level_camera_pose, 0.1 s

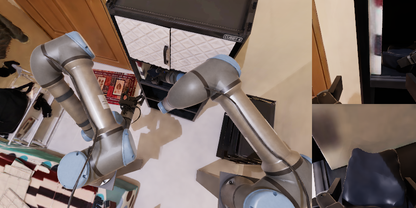R -85 997 571, -58 62 52, 67 0 74, 87. L -214 955 438, 21 14 97, 98 0 -21, 88. Camera 1618, -8 94 33, 100 8 0
R479749393442562552567500574087 L446739359521514597598500479088

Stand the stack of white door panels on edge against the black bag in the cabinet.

L446739360
